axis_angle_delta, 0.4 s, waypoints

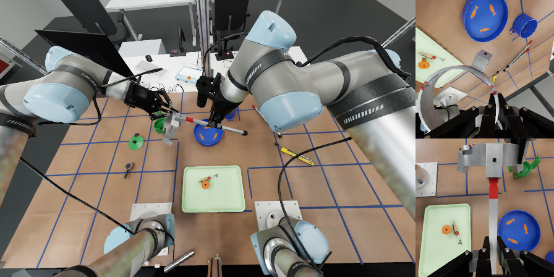R 428 -12 410, 0 38 -92, 100 -5 -2, 12. L 482 129 424, 0 -71 -71, 82 -40 41, 6. Camera 182 -19 813, 41 4 -91, -2 -100 -5

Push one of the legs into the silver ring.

right position: 0.0 1.9 1.0; rotation: -0.68 0.73 0.00 0.7; gripper: 0.0
left position: 0.0 0.0 0.0; gripper: 0.0
